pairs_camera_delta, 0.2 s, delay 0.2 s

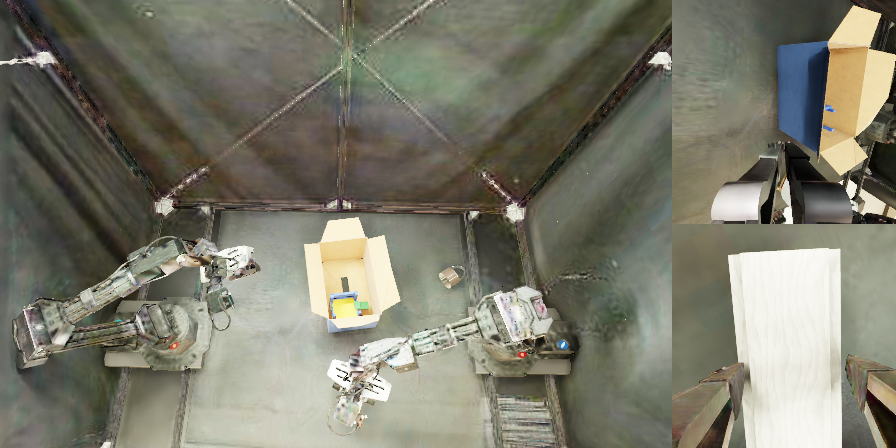R 44 433 1043, -13 67 73, -92 -35 16, 52. L -199 114 1019, 55 29 78, 82 -35 -45, 0. Camera 1239, 1 -44 -90

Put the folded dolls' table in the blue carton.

R: position x=+0 y=+0 z=+0 rotation rx=+0.0 ry=+0.0 rz=-0.1 grip=-40 | L: position x=+0 y=+0 z=+0 rotation rx=+0.0 ry=+0.0 rz=+0.1
